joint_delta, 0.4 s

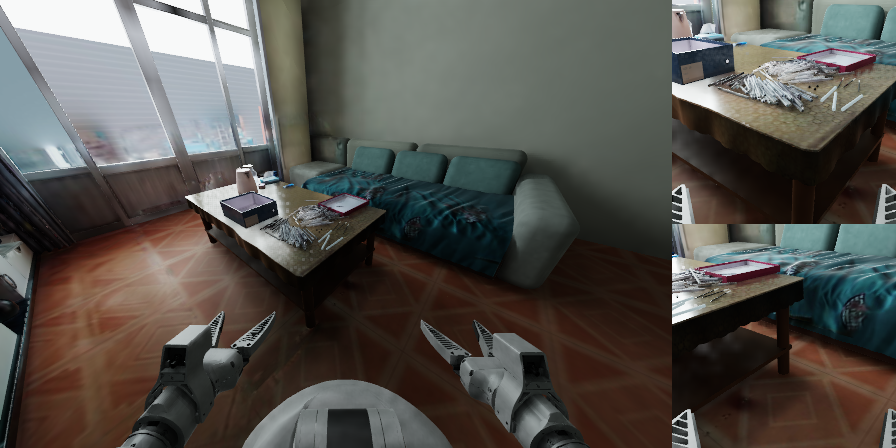R joints -128 4 7 -162 4 -16 6, 333 -257 133, 93 0 -38, 0 -100 0, 119. L joints 127 -2 -8 -164 -5 16 -7, 344 245 156, 94 -3 -34, -3 -100 1, 119. Base. Camera 37 23 593, 87 0 -49, 0 -100 -1

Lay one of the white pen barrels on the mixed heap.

B520495495
